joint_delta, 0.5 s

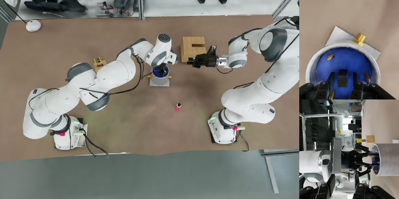R joints -29 13 19 -151 82 91 -73, 368 -307 219, 4 100 0, 0 0 -100, 40. L joints 92 -54 -141 -75 -34 117 19, 364 -118 102, 0 0 -100, -90 -44 0, 37. Camera -260 -12 1160, 36 -2 -93, -4 -100 1

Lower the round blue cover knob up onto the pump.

R500500500500500500500501 L506493499513499496499505
